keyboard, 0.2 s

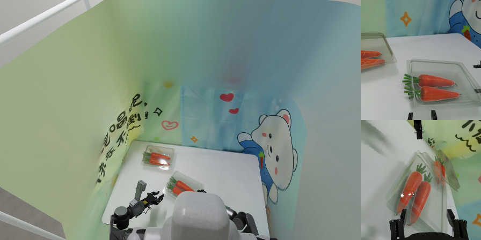R 100 1117 354, -77 32 56, 15 -75 65, 70. L -131 1103 367, 62 53 58, 77 -25 -59, 33. Camera 1208, -1 76 65, 100 1 0

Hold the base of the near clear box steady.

R> d2 r15 w3 e1 j8 L> x1
